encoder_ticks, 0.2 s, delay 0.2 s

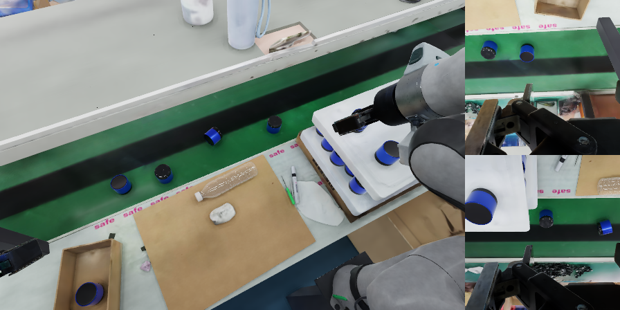R joints -2 -62 -9 -159 -6 125 -7, 346 -366 385, 45 0 -89, -2 100 -1, 88. L joints 4 -62 6 -158 1 127 8, 357 355 403, 49 0 -87, 1 100 0, 88. Camera 138 40 852, 45 -22 -87, -43 -90 0
2030,1339,1945,235,1985,3468,1971,88,2089,1345,2114,247,2061,3489,2141,88

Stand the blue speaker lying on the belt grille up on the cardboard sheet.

2030,1339,1945,235,1985,3468,1971,88,2038,1405,2101,235,2042,3552,2140,88
